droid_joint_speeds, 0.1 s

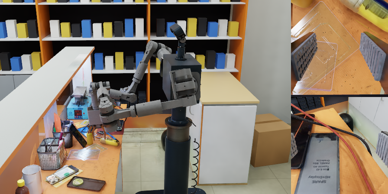R joints -60 103 91 -86 -61 144 95, 372 -444 85, -43 -76 -48, -87 50 -1, 81. L joints 9 83 -23 -81 -83 81 3, 466 55 77, -4 -18 -98, -100 -4 5, 52. Torso joints 77. Base. Camera 374 1737 929, -10 -93 -34, -99 10 0

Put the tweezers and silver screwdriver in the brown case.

[0.00, 0.00, 0.00, 0.00, 0.00, 0.00, 0.00, 0.00, -0.48, 0.26, 0.63, 0.10, -0.46, -0.43, -0.89, 0.33, 0.000, 0.000, 0.000, 0.00]
